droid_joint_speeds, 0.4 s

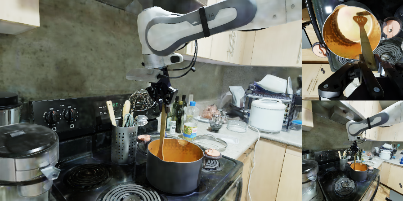R joints 12 6 -9 -96 -18 98 101, 584 -45 293, -4 -31 -95, 100 -8 -1, 25. Camera 204 517 440, 61 -77 -17, -77 -63 6

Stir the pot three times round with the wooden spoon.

[-0.09, -0.44, -0.08, -0.50, -0.10, 0.10, -0.11, 1.00]
